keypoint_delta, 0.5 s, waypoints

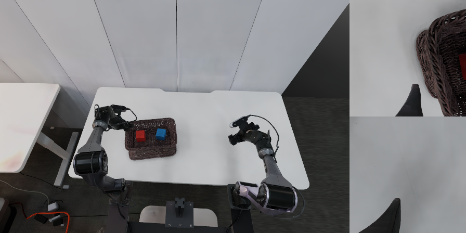R 327 896 461, -10 83 55, 87 -19 45, 98. L -300 899 494, 8 98 19, 98 -4 -19, 67. Camera 1105, -1 85 53, 100 1 0

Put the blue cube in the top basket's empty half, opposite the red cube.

R500500500496501498504499502 L443498485502497519493493520
